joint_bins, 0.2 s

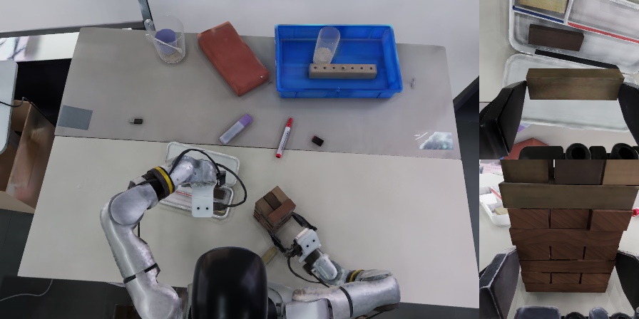R joints -29 -66 100 8 41 -66 -23, 227 -115 35, 75 64 -15, 65 -76 -2, 70. L joints -110 46 -106 9 6 -35 -60, 310 82 110, 20 5 -98, -2 100 5, 69. Camera -16 -16 1086, 37 1 -93, 1 -100 0

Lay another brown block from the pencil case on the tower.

128 128 128 128 128 128 128 178 114 96 141 131 88 186 97 180
